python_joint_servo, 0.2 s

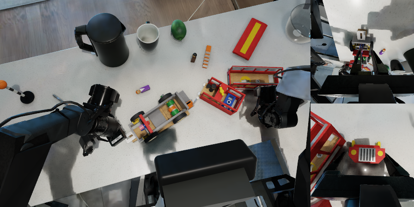R joints -4 131 -24 -55 -41 62, 283 -464 16, 22 -68 -70, -95 -30 0, 95. L joints -30 106 -60 21 -4 -142, 287 145 128, 0 -27 -96, 92 39 -10, 25. Camera 169 52 816, 26 -5 -96, -18 -98 0
right.servo_j([-0.066, 2.281, -0.413, -0.952, -0.711, 1.080])
right.gripper.move(0.095)
left.servo_j([-0.518, 1.855, -1.053, 0.359, -0.067, -2.479])
left.gripper.move(0.025)

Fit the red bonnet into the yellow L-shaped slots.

right.servo_j([-0.075, 2.285, -0.416, -0.961, -0.704, 1.072])
right.gripper.move(0.053)
